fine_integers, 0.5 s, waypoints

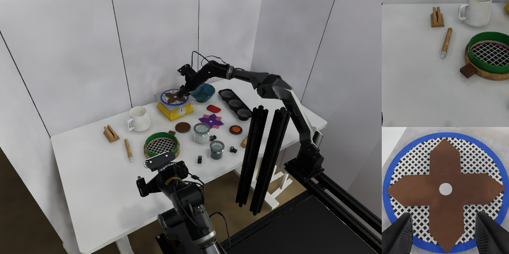R 547 -39 128, 57 30 -76, 46 -89 -1, 48. L 110 308 205, 87 -2 -48, -2 -100 0, 100. Camera -393 497 848, 64 -40 -66, -53 -85 0
54717,-3937,12788,-27203,-6534,-9995,4768,11014,30811,20466,26936,-271,15875,9980

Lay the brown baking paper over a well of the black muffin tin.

55532,-3565,10722,-27381,-6352,-10044,4644,11014,30810,20470,26934,-271,15877,9980
